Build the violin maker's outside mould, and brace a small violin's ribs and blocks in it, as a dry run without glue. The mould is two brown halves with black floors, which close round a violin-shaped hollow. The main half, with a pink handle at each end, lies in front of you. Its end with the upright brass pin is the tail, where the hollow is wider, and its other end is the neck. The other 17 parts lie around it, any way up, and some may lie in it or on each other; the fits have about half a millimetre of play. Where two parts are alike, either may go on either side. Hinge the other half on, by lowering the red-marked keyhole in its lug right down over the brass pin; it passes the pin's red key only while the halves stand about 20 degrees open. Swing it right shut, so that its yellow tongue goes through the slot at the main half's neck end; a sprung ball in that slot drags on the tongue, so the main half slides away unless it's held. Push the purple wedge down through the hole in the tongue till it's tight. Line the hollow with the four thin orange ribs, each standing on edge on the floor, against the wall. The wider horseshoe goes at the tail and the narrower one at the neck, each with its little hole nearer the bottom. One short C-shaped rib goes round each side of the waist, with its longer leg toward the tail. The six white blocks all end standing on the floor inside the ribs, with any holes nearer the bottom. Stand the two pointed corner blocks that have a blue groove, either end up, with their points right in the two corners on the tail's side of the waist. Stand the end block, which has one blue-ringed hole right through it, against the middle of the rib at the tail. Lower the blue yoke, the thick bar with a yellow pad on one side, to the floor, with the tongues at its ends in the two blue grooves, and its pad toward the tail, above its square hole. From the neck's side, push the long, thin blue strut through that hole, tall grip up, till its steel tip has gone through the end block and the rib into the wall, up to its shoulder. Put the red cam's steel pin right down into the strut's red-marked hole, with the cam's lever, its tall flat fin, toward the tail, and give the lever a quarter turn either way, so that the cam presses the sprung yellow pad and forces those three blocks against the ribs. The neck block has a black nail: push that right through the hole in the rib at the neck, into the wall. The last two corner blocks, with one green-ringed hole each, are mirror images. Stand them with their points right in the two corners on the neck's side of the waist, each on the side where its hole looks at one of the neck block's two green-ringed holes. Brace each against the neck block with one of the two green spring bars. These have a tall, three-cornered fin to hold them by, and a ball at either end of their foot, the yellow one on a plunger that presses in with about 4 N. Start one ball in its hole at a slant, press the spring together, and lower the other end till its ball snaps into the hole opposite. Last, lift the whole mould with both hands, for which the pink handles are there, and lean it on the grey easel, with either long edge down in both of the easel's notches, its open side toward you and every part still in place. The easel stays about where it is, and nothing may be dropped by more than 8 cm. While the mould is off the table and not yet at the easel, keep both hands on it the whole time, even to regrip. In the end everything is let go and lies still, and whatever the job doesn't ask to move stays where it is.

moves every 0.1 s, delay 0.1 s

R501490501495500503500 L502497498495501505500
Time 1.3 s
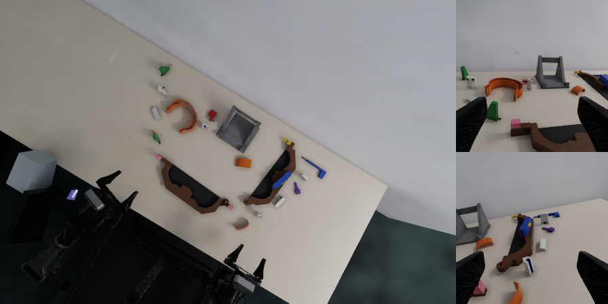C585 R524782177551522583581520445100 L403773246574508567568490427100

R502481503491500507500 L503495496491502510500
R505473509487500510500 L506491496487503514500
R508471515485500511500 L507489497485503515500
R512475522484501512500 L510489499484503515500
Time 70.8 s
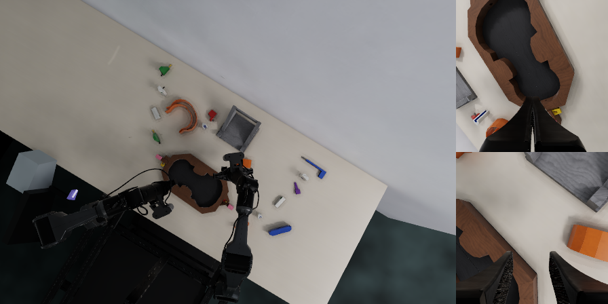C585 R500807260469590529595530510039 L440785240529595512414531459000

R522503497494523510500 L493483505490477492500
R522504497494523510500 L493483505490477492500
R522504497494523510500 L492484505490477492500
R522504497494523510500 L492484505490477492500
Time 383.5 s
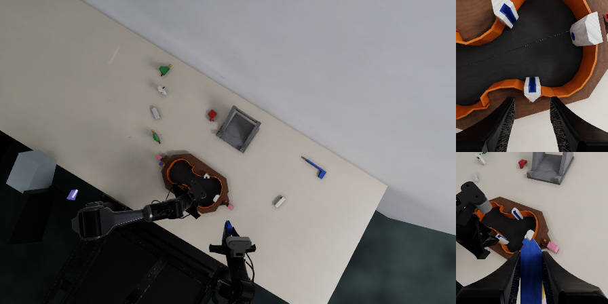C585 R501767203482572567595530493021 L459808229512599509560500420040

hold
L502504503501498499500
L503509504501497499500
L503512505501497499500
L501513503
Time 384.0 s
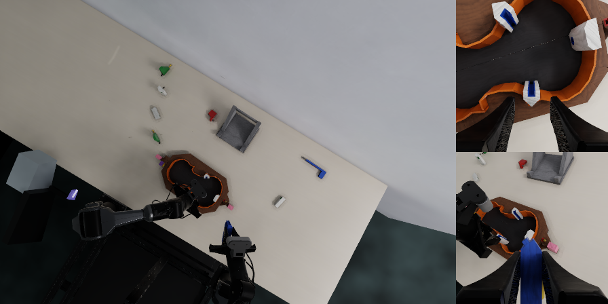C585 R501767203482572567595530493021 L461808229514599510561499421040

L499513503
L497513502
L496512502
L496511502
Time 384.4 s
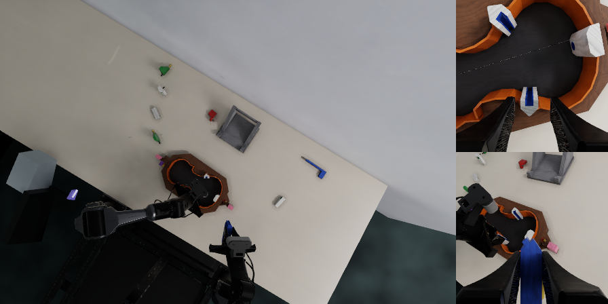C585 R501767203482572567595530493021 L462811230515598510562499421040

L496511502
L496509502
L496507501
L495506501
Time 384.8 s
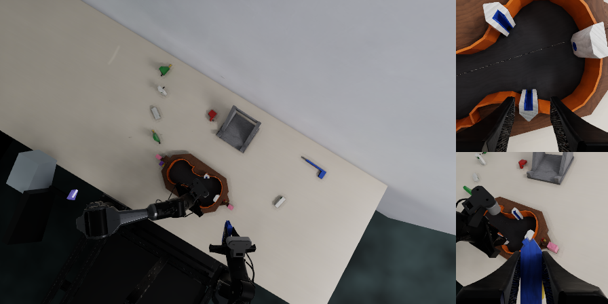C585 R501767203482572567595530493021 L462813230515598510562499421040

L495505501
L495505501
L495505501
L495505501
L495505501
L495504501
L497502501
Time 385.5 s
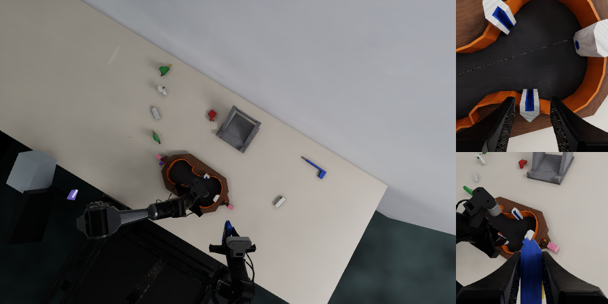C585 R501767203482572567595530493021 L462814230514598510562499421040

hold
hold
hold
L499500501500499500461
L499500501500499500461
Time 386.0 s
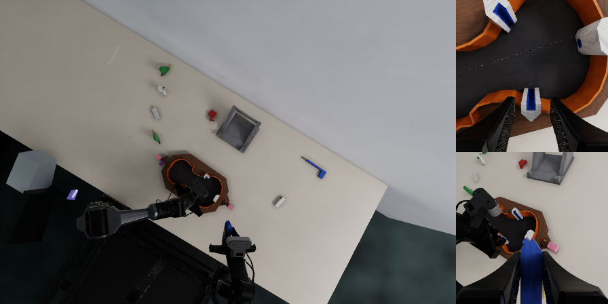C585 R501767203482572567595530493021 L461814230514599510562500421032

L499500501500499500476
L500500501500500500482
L500500500500500500482
L500500500500500500482
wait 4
L499500500500506500490
L498500499500512500490
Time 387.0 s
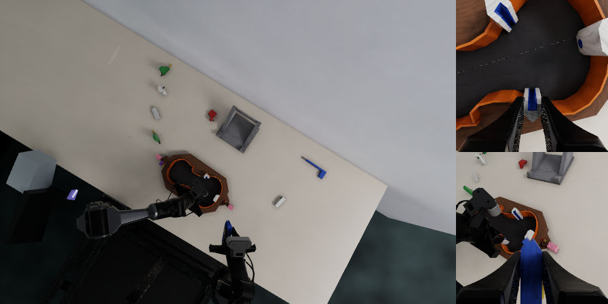C585 R501767203482572567595530493021 L461814230513599510562500422020

L498500499500517500490
L496500498499519500490
L495500498499520500490
L494500497499520501490
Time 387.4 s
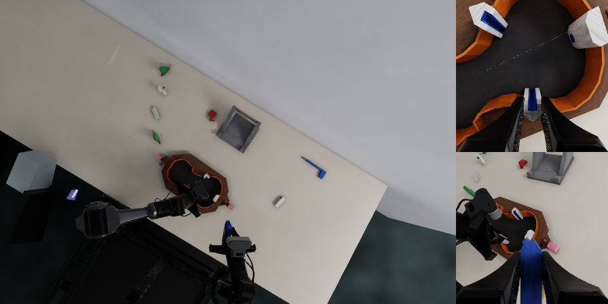C585 R501767203482572567595530493021 L461814230516598508548499412020

L495500497499514501490
L495500497499507501490
L495501498499503501490
L495501498
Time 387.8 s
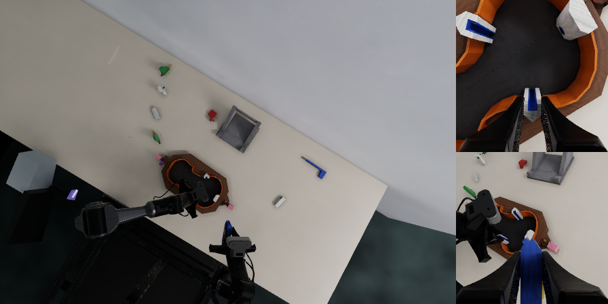C585 R501767203482572567595530493021 L461814230517598506535499406020

L496502498
L496502498
L496502498
L496502498
L495502498
L496502498
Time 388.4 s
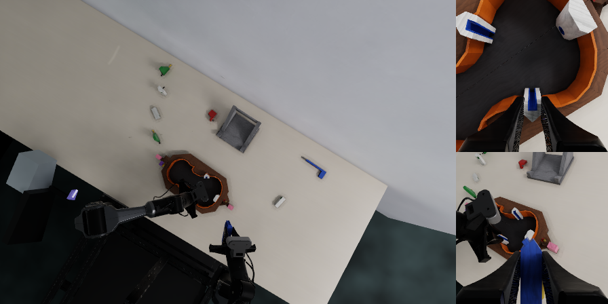C585 R501767203482572567595530493021 L461814230517598505534499406020

L496502498
L496502498
L496502498
L496501498
L496502498
L496502498
L496502498
L496502498
L496502498
L496501498
L496501498
L497501498
L498501499
L498501499
L499501499
L499501499
L499501499
L499501499
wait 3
L498500498
L497500496499500502490
L497500497
L497500498
L497500498
L497501498
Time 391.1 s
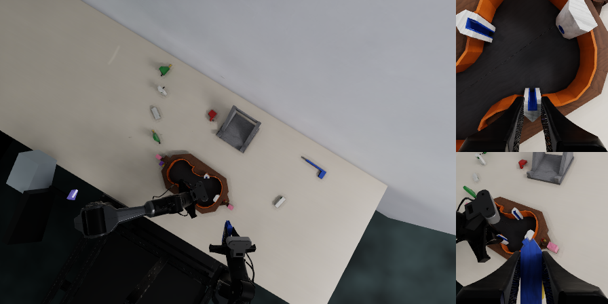C585 R501767203482572567595530493021 L461814230517598505534498406020

L497501498
L497501498
L497501498
L497501498
L497501498
L498501498
L498501498
L498501498
L498501498
L498501498
L498500498
L498499498
L498499498
L498500498
L498500498
L499500498
L499501498
L499501498
L498501498
L498501498
L499501498
L499501498
L498501498
L498501498
L499501498
L499501498
L500499500500500500490
L501498501
L501498501
hold
L501499500500500499519
L501499500500500499519
L501499501500500499516
L506496502
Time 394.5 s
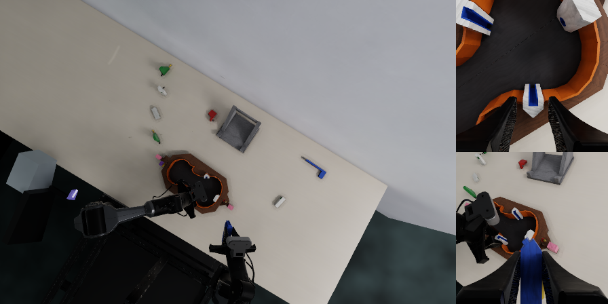C585 R501767203482572567595530493021 L459815229515599503535498406037

L508495503502500497500
L509495503502500496500
L509495503502500496500
L509493503502501496500
L508490503502501496500
L508486503502501496500
L508481503502501496500
L508475503502501495500
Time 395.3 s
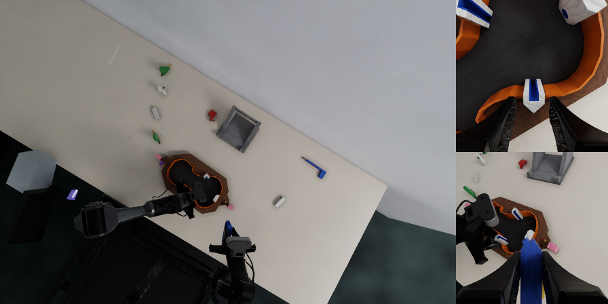C585 R501767203482572567595530493021 L457815228512599503535498406038

L509469503502500494500
L510470503502500493500
L511473503502500493500
L512479504502501493500
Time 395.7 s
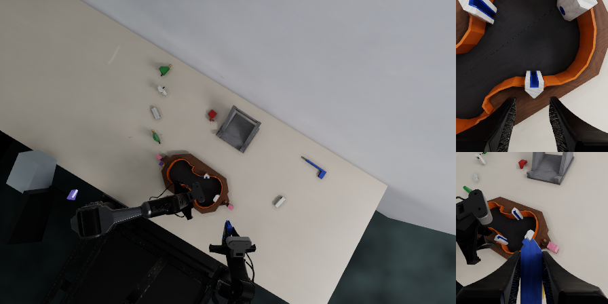C585 R501767203482572567595530493021 L456811228511599502535498406038

L513483504502501493500
L513485504502500493500
L514486504502500493500
L514486504502500493500
L514486504502500493500
L514486504502500493500
L513486504502500493500
L513486504502500493500
L513487504502500493500
L513487504502500494500
L513487504502500494500
L513487504502501493500
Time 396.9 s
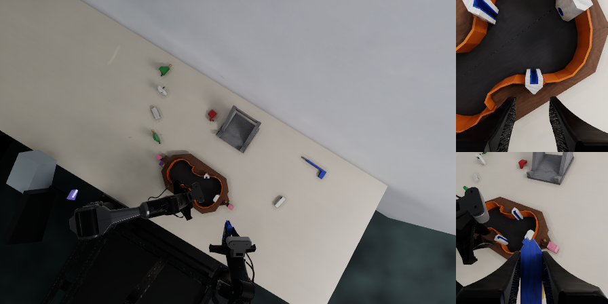C585 R501767203482572567595530493021 L456809228511599502535498406038

L514487504502501493500
L514488504502500493500
L513488504502500494500
L513488504502500493500
L513487504502500493500
L513488504502500493500
L513488504502500494500
L512488504502500494500
L513488504502500494500
L514488504502500493500
L514487504502501493500
L513488504502500493500
L503486503500500496500
L494484502497499499500
R500503505494502502490 L487473500492499497500
R500507511488503504490 L483463500488498495500
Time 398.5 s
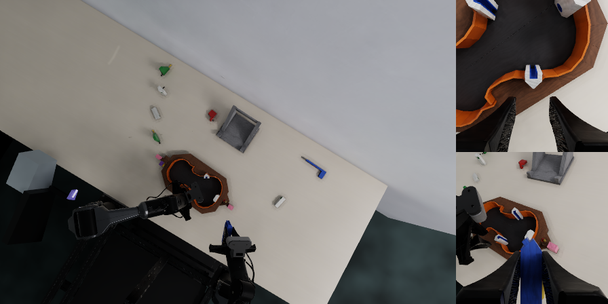C585 R501767203482572567595530493021 L454807227510600499535496407038

R500505510489503503490 L490467501491499493500
R499512514485505502490 L490465499489500490500
R498517519482506502490 L488463497487500488500
R498513516486505501490 L492469498490500489500
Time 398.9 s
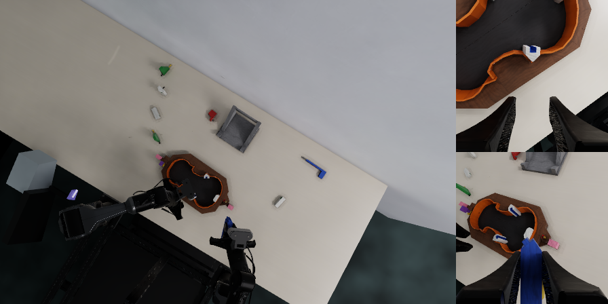C585 R500770207482579559593532485021 L447798226513598485537481409038

R497517520485507500490 L493470497490501487540
R494520526484508498490 L493470496489501485540
R495516521487507498490 L496476498492500487529
R494519522488508496490 L500479499493500486509
